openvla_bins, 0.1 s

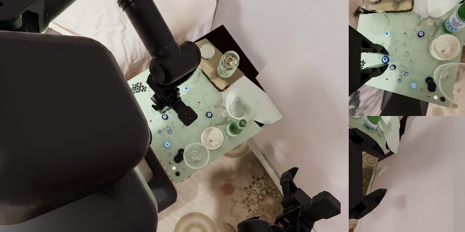R 407 188 805, 55 -47 69, 73 67 -13, 94. L -27 -37 977, 1 19 98, -74 66 -13, 28. Camera 986, 0 -19 -98

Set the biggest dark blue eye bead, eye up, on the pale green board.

128 128 128 128 128 128 255 135 129 129 128 128 128 55
